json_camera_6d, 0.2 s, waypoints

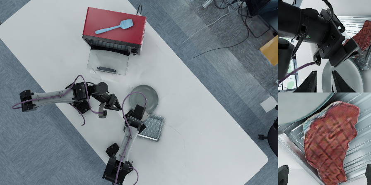R -28 177 1288, -2 9 100, 66 75 -5, 83. L -112 88 1159, 71 57 42, -60 17 78, 15. Camera 1358, 0 -7 -100
{"right": {"position": [-0.028, 0.177, 1.288], "rotation": [0.750, -0.657, 0.072, 0.661, 0.749, -0.052], "gripper": 0.083}, "left": {"position": [-0.112, 0.088, 1.159], "rotation": [-0.369, 0.807, -0.460, -0.602, 0.170, 0.780], "gripper": 0.015}}

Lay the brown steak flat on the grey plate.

{"right": {"position": [-0.024, 0.175, 1.286], "rotation": [0.747, -0.663, 0.054, 0.665, 0.745, -0.054], "gripper": 0.084}, "left": {"position": [-0.112, 0.088, 1.159], "rotation": [-0.369, 0.807, -0.460, -0.601, 0.170, 0.781], "gripper": 0.015}}
